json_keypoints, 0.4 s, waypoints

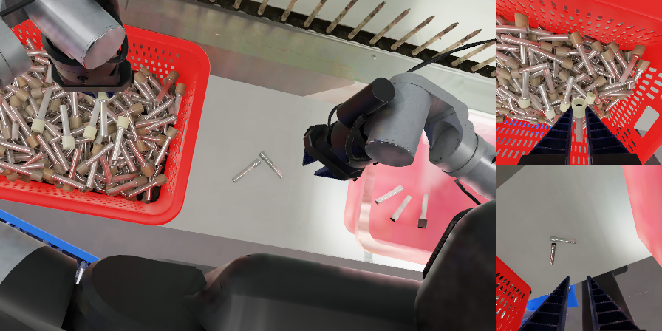R 270 -66 168, -5 6 -100, -45 -89 -3, 29. L 320 352 186, 2 -2 -100, 24 -97 3, 20. Camera 98 208 966, 18 -18 -97, 16 -96 21
{"right": {"points": [276.1, -73.1, 287.5, 280.6, -44.3, 168.5, 258.5, -88.1, 167.2]}, "left": {"points": [317.3, 354.6, 305.7, 324.2, 332.6, 186.3, 314.8, 371.2, 185.2]}}

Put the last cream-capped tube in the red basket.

{"right": {"points": [281.0, 2.7, 201.8, 286.2, 31.5, 82.7, 254.8, -7.5, 82.5]}, "left": {"points": [309.3, 465.5, 261.7, 313.5, 453.9, 141.9, 308.6, 473.2, 141.5]}}
